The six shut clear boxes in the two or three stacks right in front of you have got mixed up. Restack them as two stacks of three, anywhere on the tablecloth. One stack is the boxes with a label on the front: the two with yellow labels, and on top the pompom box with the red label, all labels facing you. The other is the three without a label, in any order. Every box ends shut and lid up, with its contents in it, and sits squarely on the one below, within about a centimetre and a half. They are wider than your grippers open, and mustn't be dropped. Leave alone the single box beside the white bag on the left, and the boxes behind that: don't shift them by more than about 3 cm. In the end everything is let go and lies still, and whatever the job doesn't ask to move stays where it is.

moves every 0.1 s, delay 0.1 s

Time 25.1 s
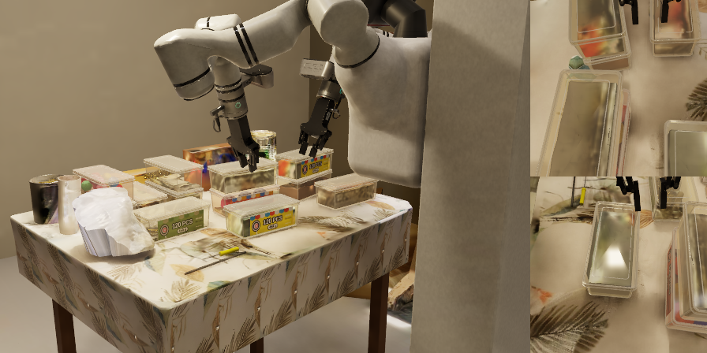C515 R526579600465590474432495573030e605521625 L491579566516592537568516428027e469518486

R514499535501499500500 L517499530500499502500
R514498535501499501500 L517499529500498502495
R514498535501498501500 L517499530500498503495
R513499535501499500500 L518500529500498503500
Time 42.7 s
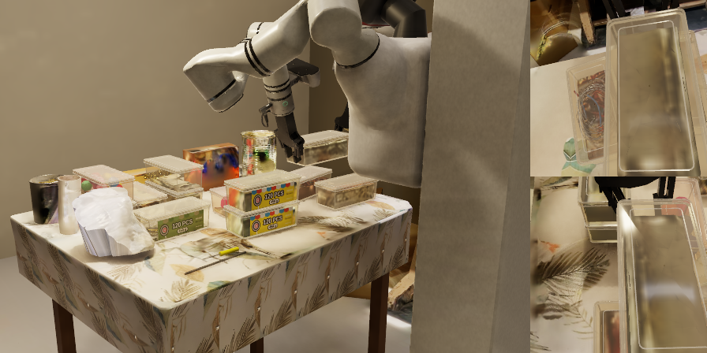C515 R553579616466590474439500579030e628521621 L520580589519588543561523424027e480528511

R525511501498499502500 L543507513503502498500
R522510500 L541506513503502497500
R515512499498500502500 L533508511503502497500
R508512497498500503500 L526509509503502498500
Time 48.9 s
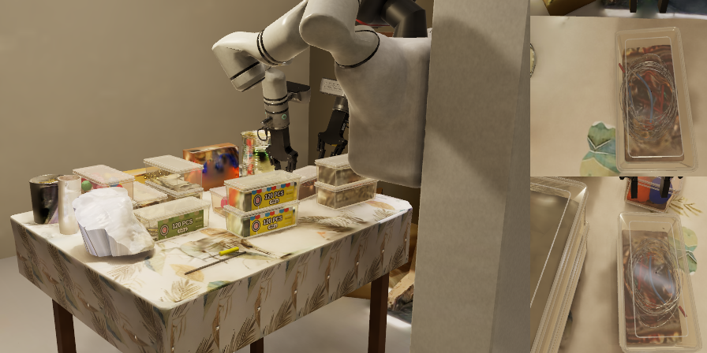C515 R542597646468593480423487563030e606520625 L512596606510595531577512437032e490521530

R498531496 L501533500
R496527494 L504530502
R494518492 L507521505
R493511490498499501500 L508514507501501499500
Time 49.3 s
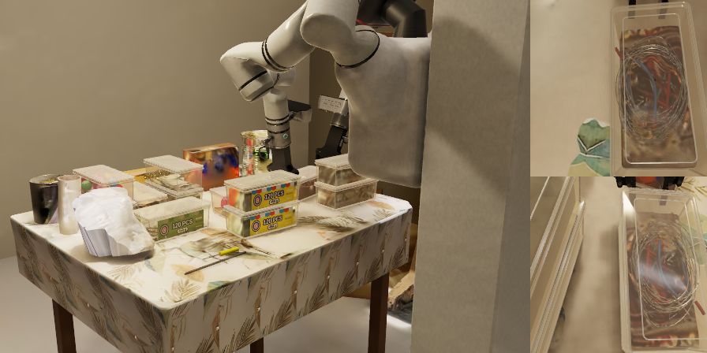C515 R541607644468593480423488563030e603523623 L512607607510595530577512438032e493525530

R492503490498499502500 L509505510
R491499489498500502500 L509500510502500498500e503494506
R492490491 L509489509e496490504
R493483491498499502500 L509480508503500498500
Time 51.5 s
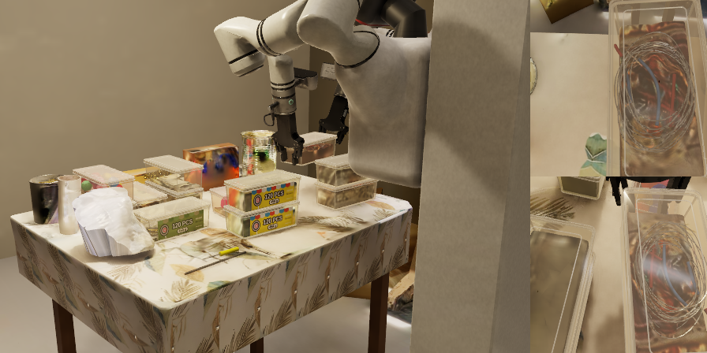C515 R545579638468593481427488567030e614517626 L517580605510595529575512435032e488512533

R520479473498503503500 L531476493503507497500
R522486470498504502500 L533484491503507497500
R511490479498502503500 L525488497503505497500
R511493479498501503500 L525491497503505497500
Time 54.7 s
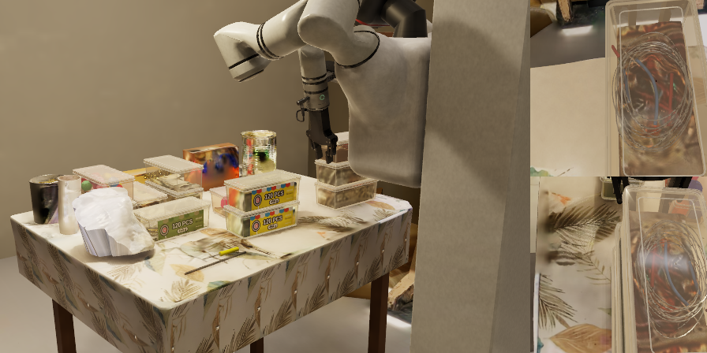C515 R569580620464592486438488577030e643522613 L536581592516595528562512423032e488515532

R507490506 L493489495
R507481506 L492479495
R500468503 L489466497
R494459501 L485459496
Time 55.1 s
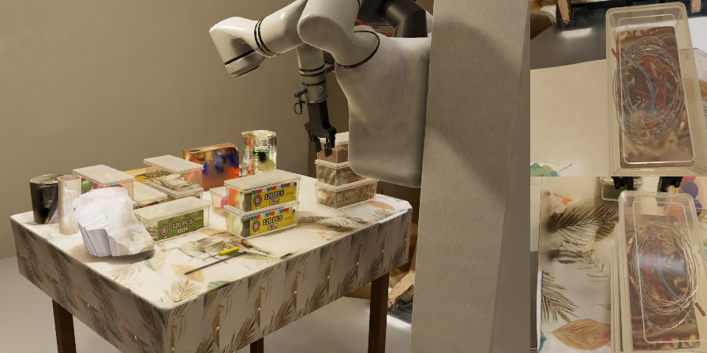C515 R571572622465593486439489578030e642518616 L534572590517595527562511423032e485511531

R481469498500499500500 L475471495501500502500
R472484494499499500500 L466486493502501503500
R469491492498499500500 L463493491
R467495492 L463496492501499501495
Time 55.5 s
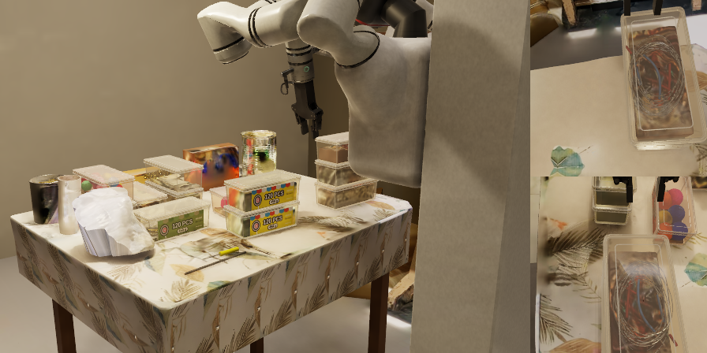C515 R563564620465593485439490578030e636513622 L525564588515595529561514422032e481506528

R466498492498500500500 L463500491501500501495
R464499491 L462501491e486507477
R476498495 L475501494e492506486
R476498494499500501500 L474502493501498501500
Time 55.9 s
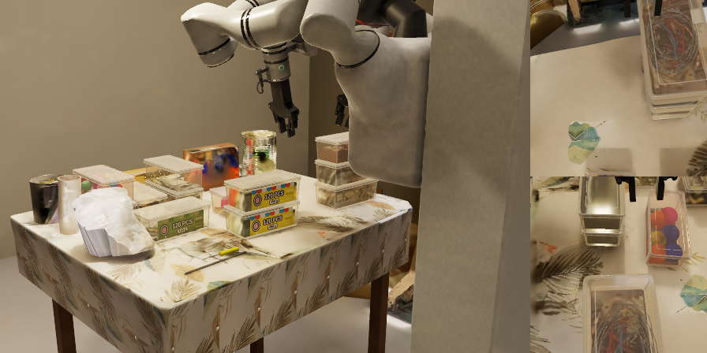C515 R550563617466592483439492579030e623513627 L511563585515594530560516421028e474507519

R471500493498501500500 L468501492
R464500490498500500500 L461501491501499502500
R476499493 L475501494
R476499493499499501500 L475501494501499501494
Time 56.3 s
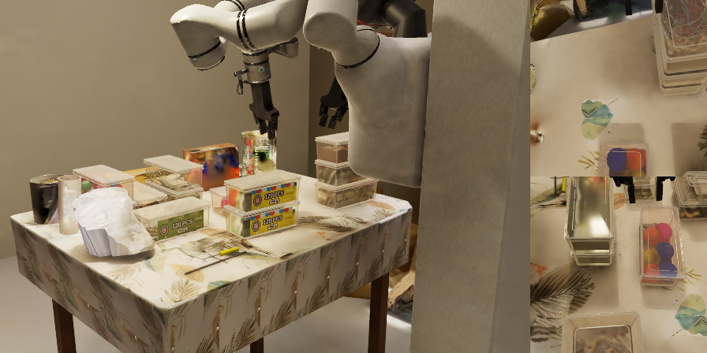C515 R538564614466592481440494580030e612513628 L500563582513594532559518422028e471508512

R471501493498500500500 L469502493501501501494
R465501490497501500500 L461503490501499501500
R476500493 L475502493
R477505493 L476507493
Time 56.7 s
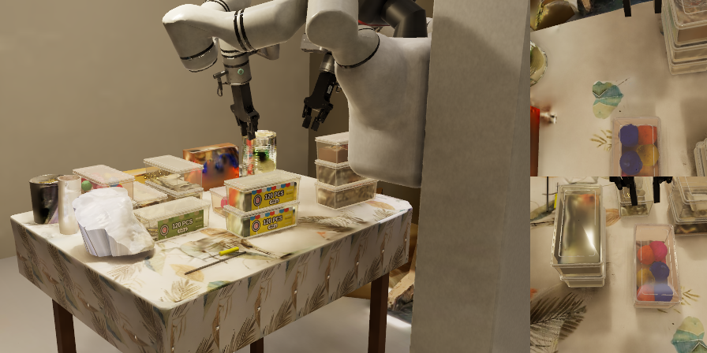C515 R526564611465591478440496580030e601513628 L487564580512594533558521421023e468508505

R472511493499500500500 L471511493501500501500
R467512490498500500500 L464514491
R480507493 L477508494
R486514494 L484515495500499500495
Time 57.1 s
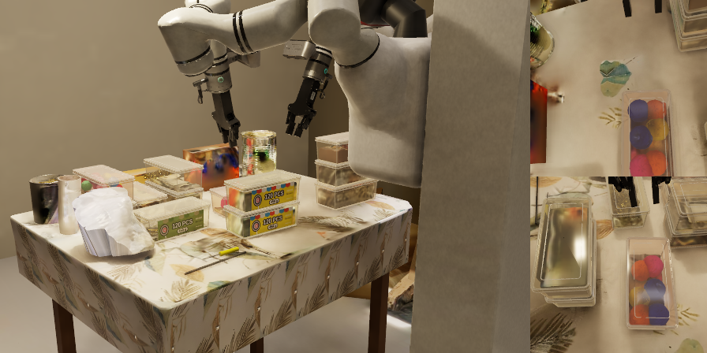C515 R516568608466591477441498581030e593515625 L477568577511593534558522421023e468511500

R485526497499500500500 L484526496501500501495
R483531494 L481534492e505522489
R489518496 L489521495
R492517496 L493520497
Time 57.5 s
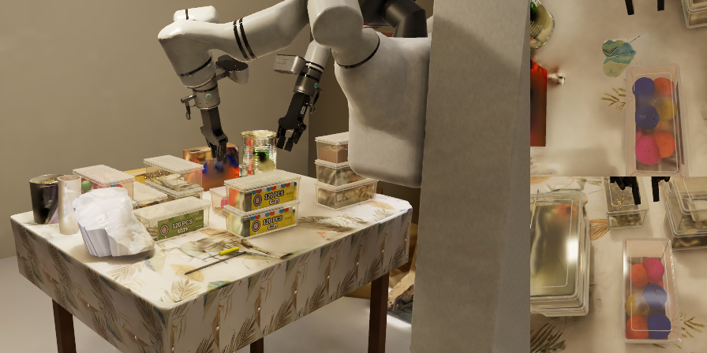C515 R511578607466591477441499581030e589518623 L471577576510593535557523421018e468515497

R492521498499500500500 L493522498
R494522497 L493525495500500500500
R495518498 L495519497
R496514498 L495516497
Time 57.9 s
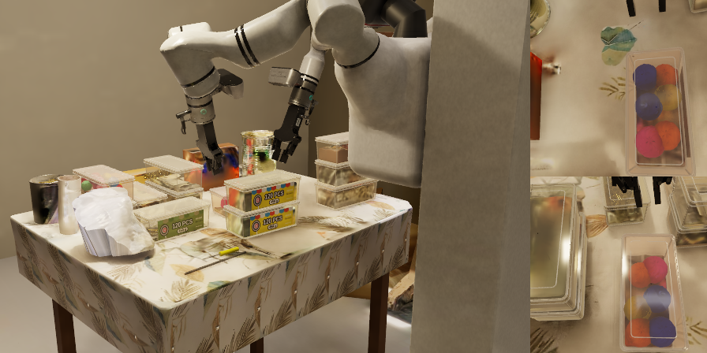C515 R508586606466591476441499581030e587521620 L468586576511593536557524421018e470519496

R498509499 L497510498
R498507500 L498509497
R498508500 L498509498
R498508499 L497509497
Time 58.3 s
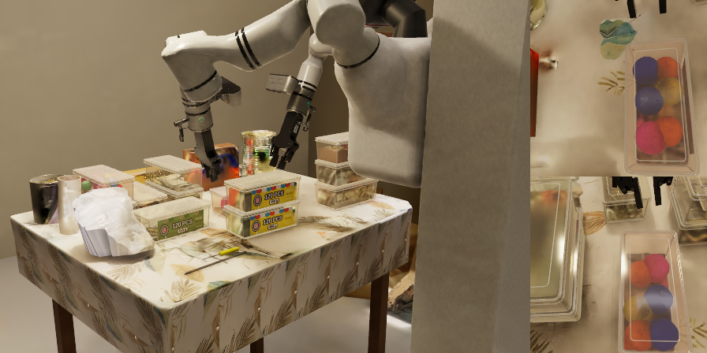C515 R507590606466591476441499581030e586523619 L467589575511593536557524421018e471521495

R498507499 L497508498
R498507500 L497509497
R499507500 L498509497
R499505500 L499507498
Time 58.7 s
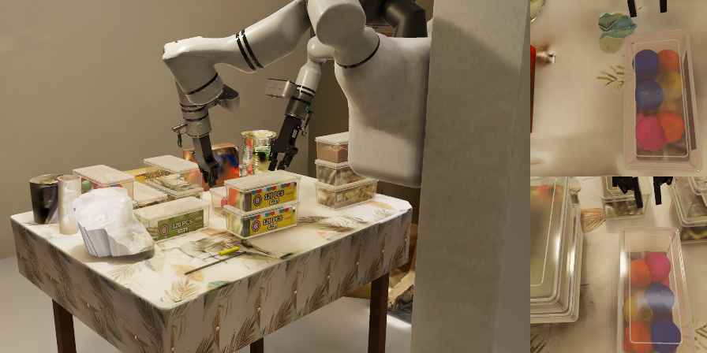C515 R506592605466591476441499581030e586524618 L466592575511593536557524421018e471522495

R500502500 L499504498
L499502498
L499502498
L499501498
L500501498
L500501498
L500501498
L499501498
L499501498
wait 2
R503506498499502500500 L501506500500502501500
R506511496499504500500 L502511501500504501500
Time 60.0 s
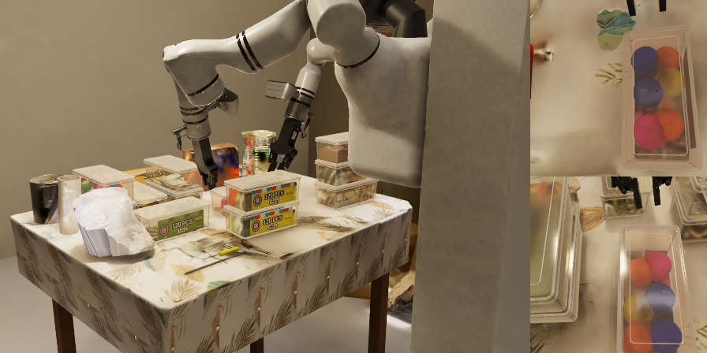C515 R506593605465591476442500581030e586525618 L466593575510593536556525421018e472523495

R505522496500503500500 L502522501
R501529498 L501530501
R498529497 L504531501
R496525496 L507528503
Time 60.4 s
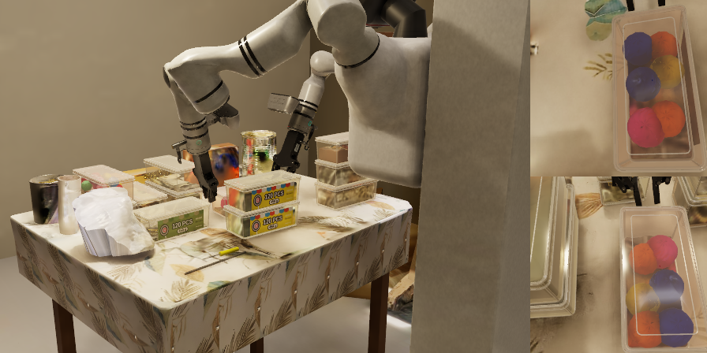C515 R507602605465591477444499583030e588529616 L466603575511593535554525419018e474526496

R492516493 L510520505501500498500
R491510492499501501500 L511513506
R488502491498500502500 L512504508501500498500
R489499492498500502500 L513500508501501498500
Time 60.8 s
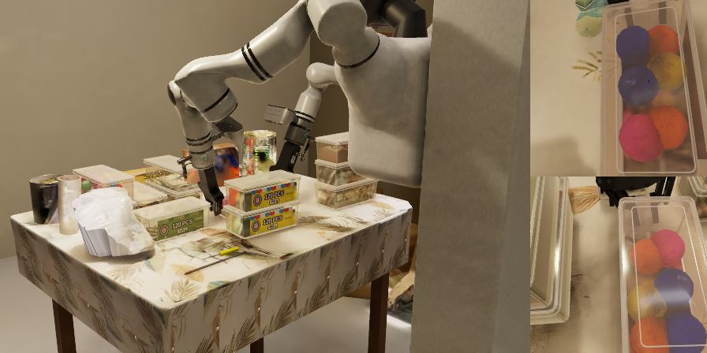C515 R505608603464590476444500583030e586532613 L469610577512593536555524420018e476530497

R491489493 L510490507
R492481493 L509483506
R491475495499499503500 L508477508502501498500
R491473495499499503500 L509474508503501498500
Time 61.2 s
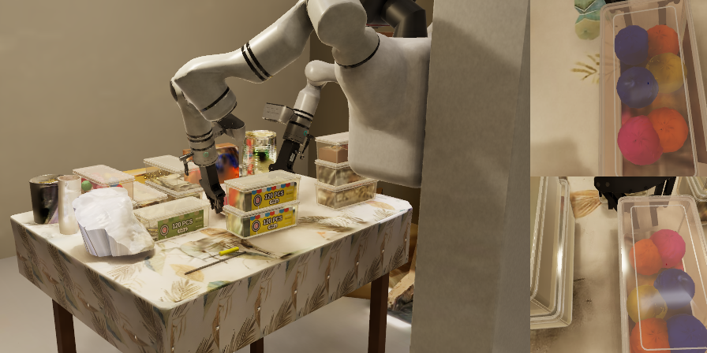C515 R504604602465590476444500583030e585531613 L469606576512593535555523420018e476529497

R492482495 L509482508503501498500
R492490495498500503500 L509491507502501498500
R493494494 L510495507502501497500
R493494494 L510495508502501497500
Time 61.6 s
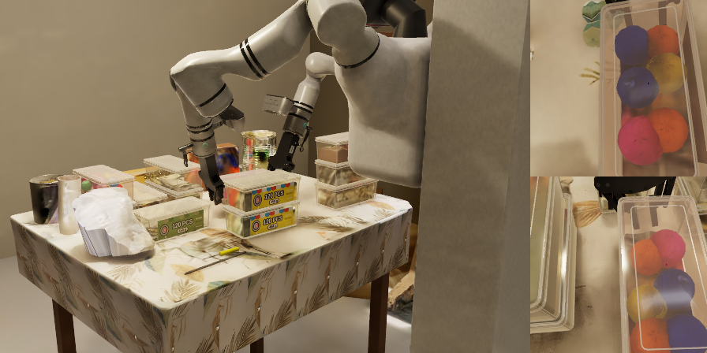C515 R504601602464590476444500583030e585529615 L469603576511593535555524420018e475527497

R493494494 L510495508502501498500
R493494494 L510495508502501498500
R493494494 L510495507502502498500
R492494494 L509495507502502498500
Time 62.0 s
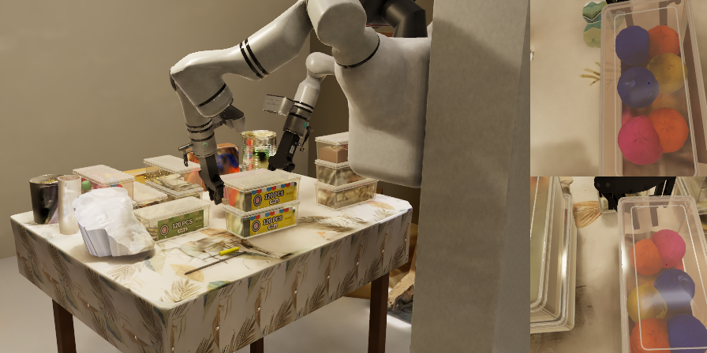C515 R504601602464590476444500583030e585529615 L469603576511593535555524420018e475527497

R492494494 L509495507502501498500
R492494494 L510495507502501497500
R493486493 L510487506502501498500
R493477492 L510478506502501498500
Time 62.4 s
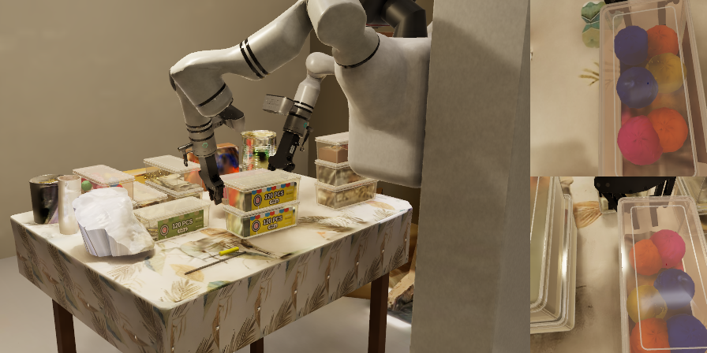C515 R504601602464590476445500583030e585529615 L469602576512593535555523420018e474527497

R493461491 L510462503503501498500
R494449488 L512450500503501498500
R496445481500498503500 L514447492502501498500
R499446475500497503500 L517447485502501498500
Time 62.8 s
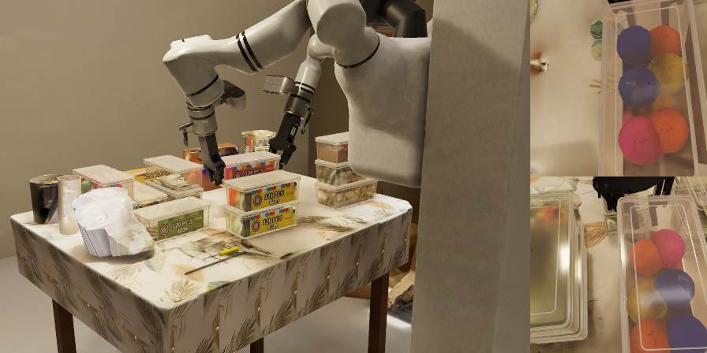C515 R505584599465591476445501584030e585524618 L471585573511593535556524421018e471521492

R501462469499496503500 L519463479502500498500
R501477465498496503500 L520480474502500497500
R503484461498497502500 L522488472502500497500
R499489473498498503500 L517491484502501497500e503505484
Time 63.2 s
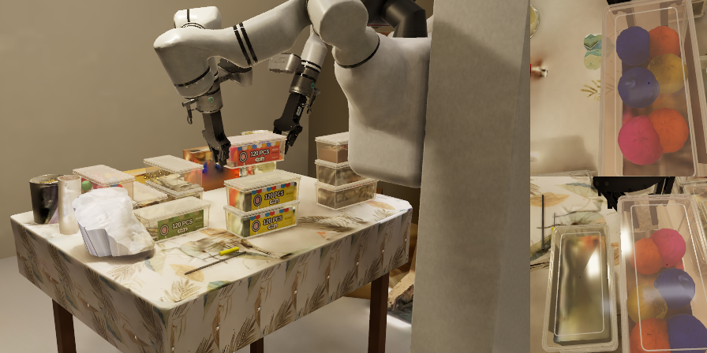C515 R508574589465591476443500582030e584521619 L474576563510593536558524422018e469518484

R499492473499497503500 L517494484502501497500e504506484
R502493466499498502500 L521494478502500498500
R502492462498496503500 L521495473
R498493475498497503500 L516495486502501497500
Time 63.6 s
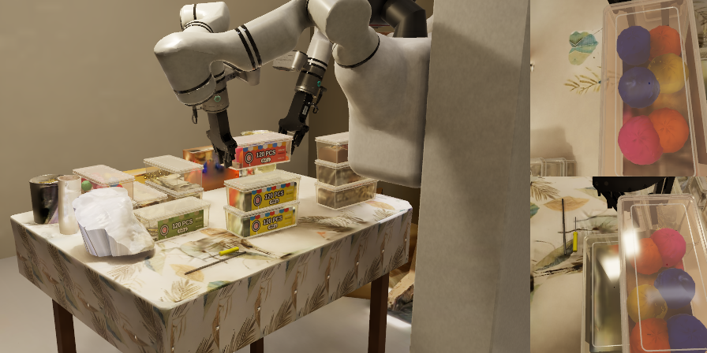C515 R512573578466591475441500580030e583522618 L478574551509593536559524423018e471519474

R498498479498498503500 L515500491502500497500
R499502479498498503500 L516503491502500497500
R498502479498498502500 L515504491502501497500
R496500481498499503500 L512502494503501498500
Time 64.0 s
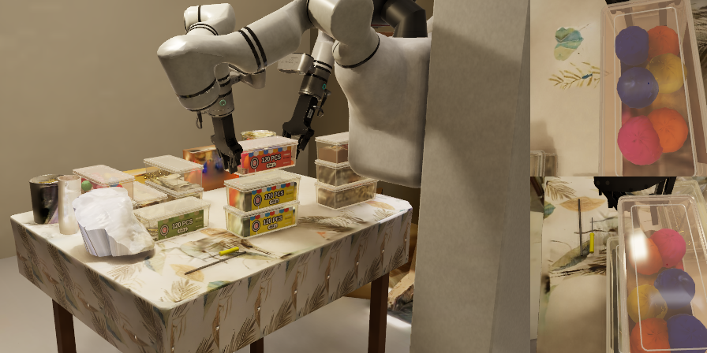C515 R514574573467591474439500579030e582524617 L481576545509593536560523424018e473520468

R494497485498499503500 L510500499502501498500
R493499490497500503500 L509501503502501498500
R493501491498500503500 L509503505502502498500
R494502492498499502500 L510504506502502498500
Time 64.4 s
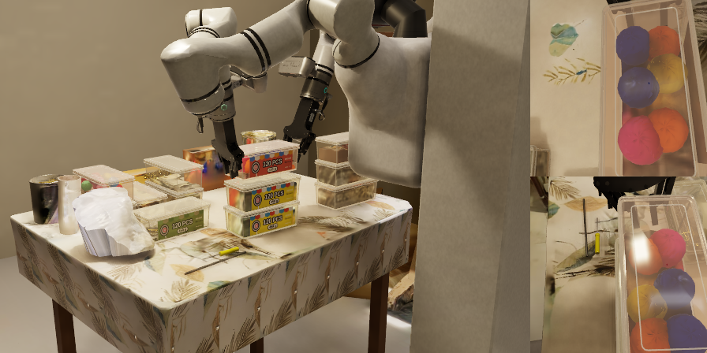C515 R514577571466591475439500579030e582526616 L481578543509593536560524424018e475521465

R493502492498499503500 L509504506502501498500
R493502492498500503500 L509504506503501498500
R494502492498500503500 L509504506503502498500
R494499492497500503500 L509502506502502498500
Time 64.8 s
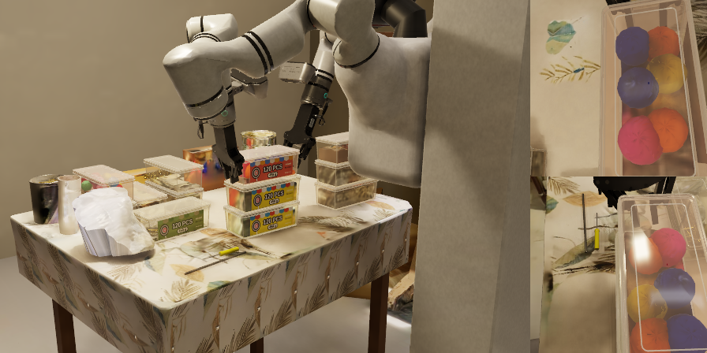C515 R514579571466591475439499579030e583527615 L481581543508593536560524424018e476523464

R494497492497499502500 L510499506502501497500
R494495492498499502500 L510498506502501497500
R494495492 L510498506502501497500
R494495492498499502500 L510498506502501497500
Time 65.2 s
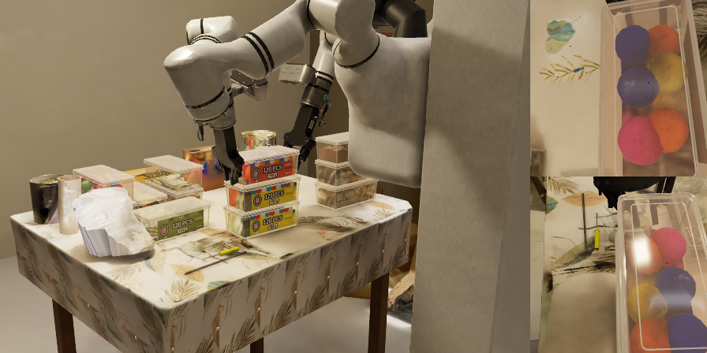C515 R514580571466591474439500579030e583527615 L481581543509593536560524424018e476523464

R494495492498499502500 L510498506502502498500
R494495492498500503500 L510498505502502498500
R494495492498500503500 L510498505502502498500
R494495492498499502500 L510498506502502497500
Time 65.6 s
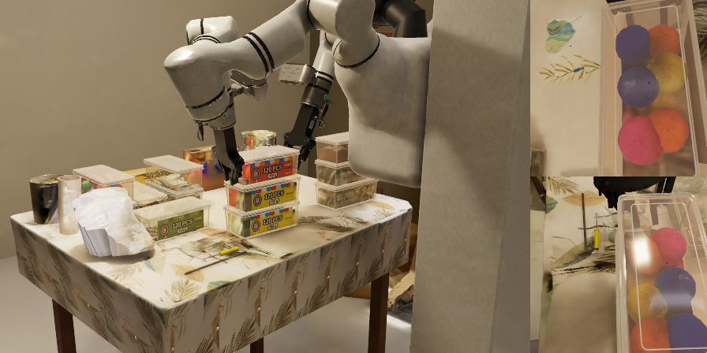C515 R514580571466591474439500579030e583527615 L481581543508593537560524424018e476523464

R493495492498499502500 L510498506502502497500
R497496495 L506498503501501498500
R501497498499499501500 L503498500
R504497501 L499498498500501500500
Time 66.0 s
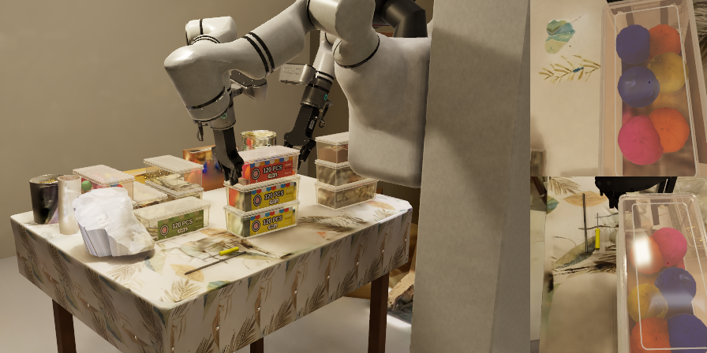C515 R515580570466590474439500579030e584527615 L482581542510593536560524423018e476523463

R505498504501500500500 L494499496
R506491506 L492488496
R506482506 L493478495
R504467505 L494463496
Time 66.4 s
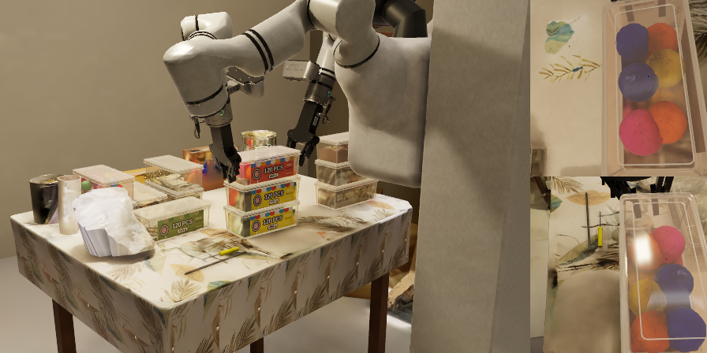C515 R517576572466590474438500579030e584525617 L480576541510593537560524424018e475519462

R505458504 L495454496
R507460504500499500513 L493457494500500501515
R510467505501499500513 L492464491499500501516
R511475506501500500518 L492473489499500501524
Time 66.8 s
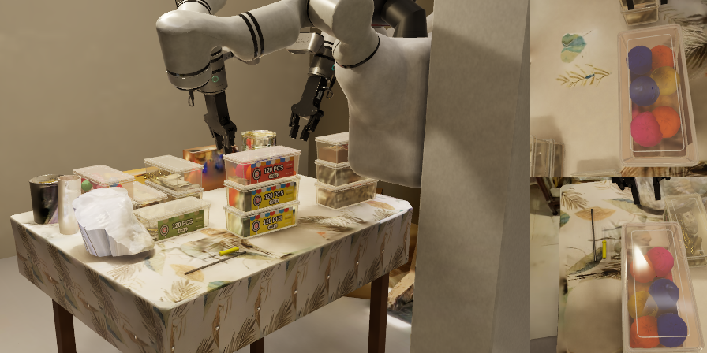C515 R519561573467590473438500579037e581517620 L478561539510593536560524424027e471510463

R511479506501500500511 L492478490500500501516
R511482506500501500515 L492481490500500500521
R510483505500500500510 L492483490500500500514
R508488504501500500510 L495487492500500500514
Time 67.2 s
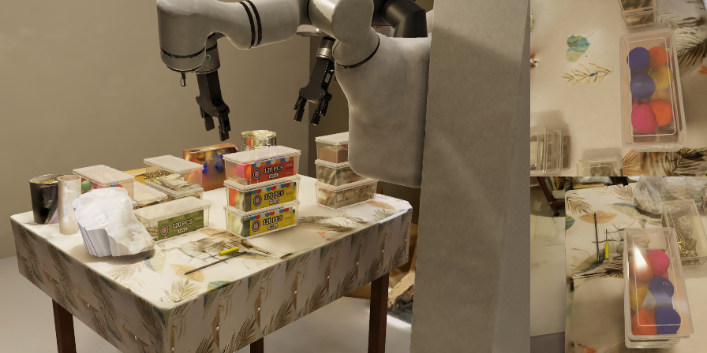C515 R524553575467590474438500579056e582512622 L475552535509593536560524423054e470504461

R506491503501500500505 L497491495500500500508
R503495502 L498496497500500500505e499500502
R500498501 L499499499
hold
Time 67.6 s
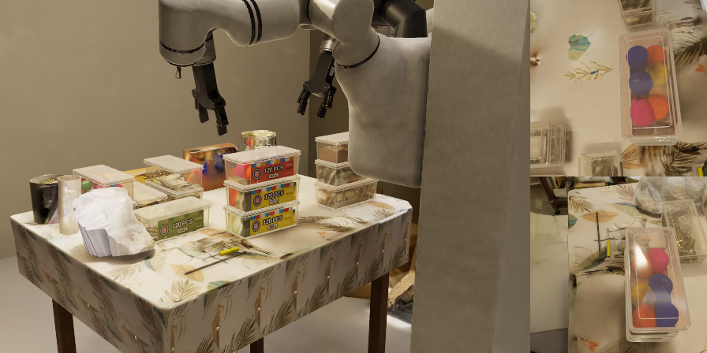C515 R526550576467591474438500578062e582509623 L473549533509593536560524423064e470502460

hold
hold
hold
hold
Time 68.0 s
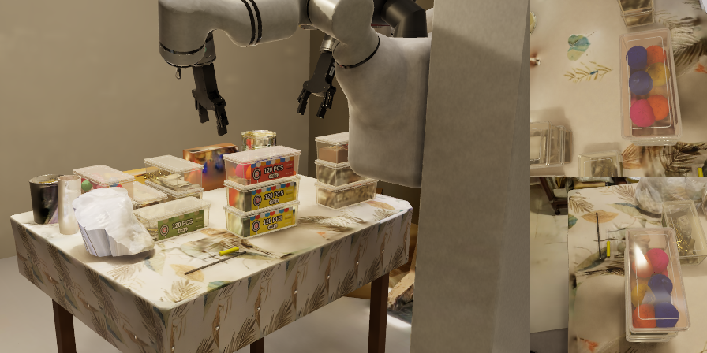C515 R526550576467591474438500578062e582509623 L473549533509593536559524423064e470503460

hold
hold
hold
hold
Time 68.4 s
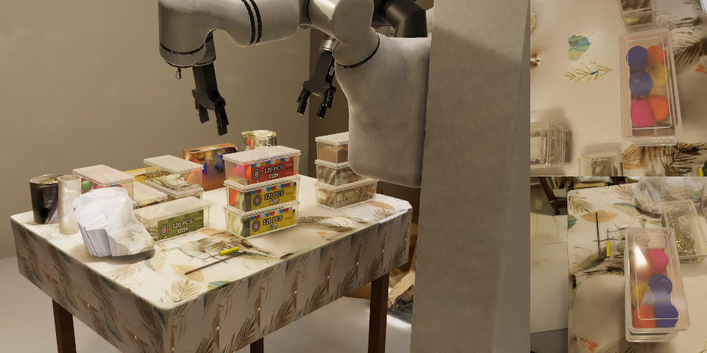C515 R526550576467591474438500579062e582509623 L473549533509593536559524423064e470503460

hold
hold
hold
hold
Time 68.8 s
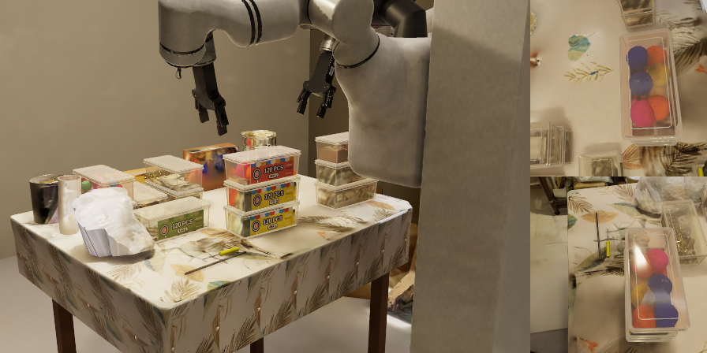C515 R526550576467591474438500579063e582509623 L473549533509593536560524423064e470503460

done
